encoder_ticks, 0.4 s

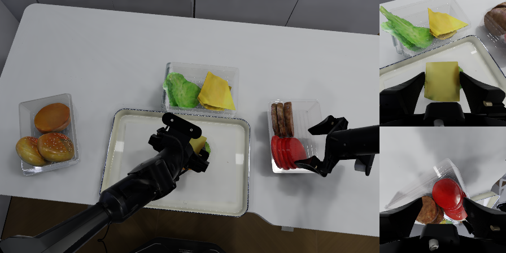R joints -11 110 -77 33 68 89, 371 -269 66, 8 48 -87, -91 40 13, 96. L joints -43 99 -64 25 27 -41, 348 32 65, 53 -20 -82, -36 -93 -1, 79. Camera 156 11 759, 33 3 -95, 11 -99 1
1925,3295,1172,2423,2823,3057,96,1559,3173,1325,2327,2354,1585,79

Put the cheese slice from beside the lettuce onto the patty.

1925,3295,1172,2423,2823,3057,95,1559,3176,1325,2330,2352,1582,77
